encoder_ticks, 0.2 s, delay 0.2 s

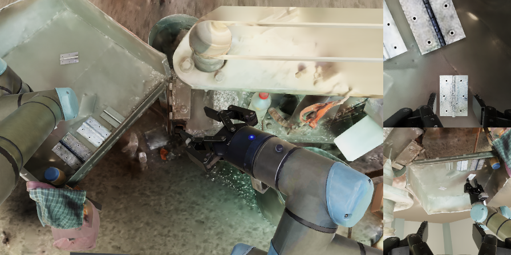R joints 71 -142 139 -118 -35 -46, 322 5 376, 53 69 -50, -75 66 11, 66. L joints 101 -72 119 -139 -90 -18, 463 483 25, 0 0 -100, -50 87 0, 56. Camera 80 -1 990, 36 2 -93, 3 -100 -1
2861,437,3632,705,1644,1520,66,3193,1233,3407,470,1021,1841,56

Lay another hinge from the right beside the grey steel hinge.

2861,437,3632,705,1644,1520,66,3192,1251,3415,446,1021,1840,56
